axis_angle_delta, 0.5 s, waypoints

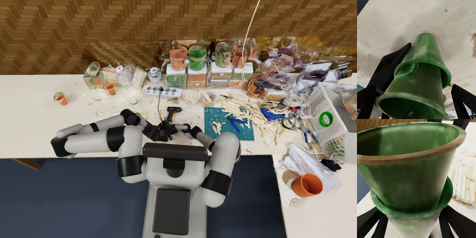R 300 147 48, -34 93 -17, 94 34 0, 57. L 291 148 111, 18 -29 -94, 59 80 -13, 87. Camera -199 -22 1207, 47 3 -88, 6 -100 0

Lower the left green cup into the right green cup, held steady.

right position: 0.0 0.0 0.0; gripper: 5.2
left position: 0.2 -0.1 0.2; rotation: -0.59 -0.75 -0.29 0.8; gripper: 9.0
